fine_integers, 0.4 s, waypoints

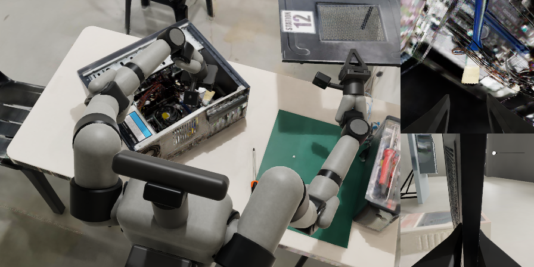R 659 -305 288, 96 20 21, -21 -3 98, 11. L 554 99 111, 17 -15 -97, 0 99 -15, 41. Camera -266 -126 1242, 49 14 -86, 28 -96 0
65874,-30520,28789,9545,11817,14587,1121,55383,9931,11106,-196,29653,-2274,4068

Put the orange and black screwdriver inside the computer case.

65875,-30529,28779,9485,11832,14726,0,53719,10038,21371,-230,29616,-2057,4106
